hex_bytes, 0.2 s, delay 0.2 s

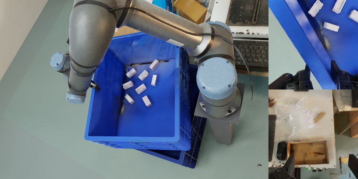R 649 447 472, 15 89 44, 95 0 -31, 87. L -616 926 483, 0 100 0, 83 0 -56, 36. Camera 864, -35 85 40, 92 38 0

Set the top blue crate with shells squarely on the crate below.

8008008008008008000078CA83C8028087FA8D3FFA
